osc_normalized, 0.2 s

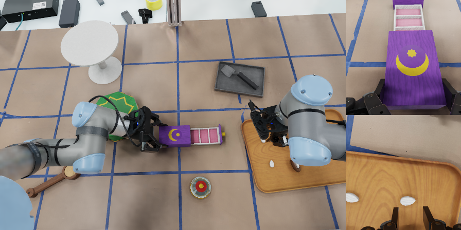R 428 -313 45, 0 -1 -100, 97 25 -1, 33. L 440 44 29, 0 -71 -71, -100 -1 0, 71. Camera 180 -19 796, 41 4 -91, -2 -100 -5

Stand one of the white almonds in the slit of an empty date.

[-0.022, 0.042, -0.086, 0.002, 0.000, 0.060, 0.23, 0.000, 0.000, 0.000, 0.000, 0.000, 0.000, -0.18]
